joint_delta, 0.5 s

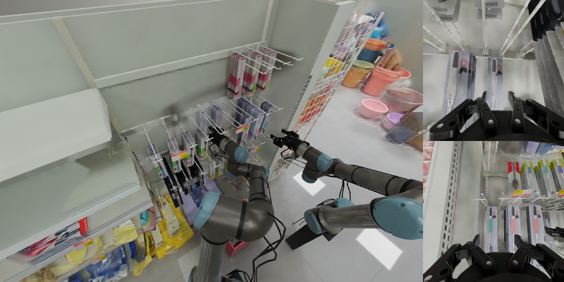R joints 76 -106 144 -208 -77 -2, 497 -272 963, 98 0 -18, 0 100 0, 87. L joints 44 -65 97 -196 -36 -14, 729 89 967, 97 15 -17, -15 99 0, 58. Camera 70 433 1690, 58 -34 -74, -50 -86 0

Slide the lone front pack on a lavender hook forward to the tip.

R500500500500500500501 L513519473503488507501
